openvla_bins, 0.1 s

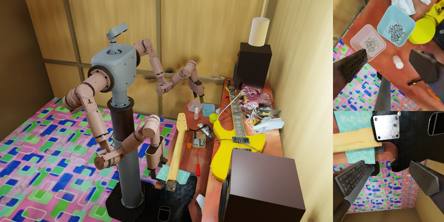R -50 317 1303, 3 84 54, -34 51 -79, 82. L 252 -93 1931, 23 71 66, 45 52 -72, 82. Camera 1170, 0 -83 -56

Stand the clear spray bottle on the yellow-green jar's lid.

128 128 128 128 128 128 254 123 139 123 129 133 124 254
